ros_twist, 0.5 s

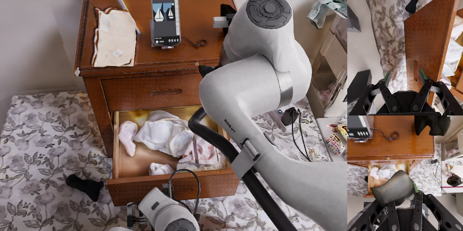R 429 -129 517, 40 3 -92, 8 -100 0, 53. L 221 24 208, 49 8 -87, 87 5 49, 90. Camera -118 15 1123, 60 -1 -80, -2 -100 0

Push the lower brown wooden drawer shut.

right_twist: {linear: {x: 0.003, y: 0.002, z: 0.001}, angular: {x: 0.00, y: 0.01, z: 0.01}}
right_gripper: {position: 0.013}
left_twist: {linear: {x: 0.065, y: 0.007, z: -0.004}, angular: {x: 0.00, y: -0.14, z: 0.00}}
left_gripper: {position: 0.091}
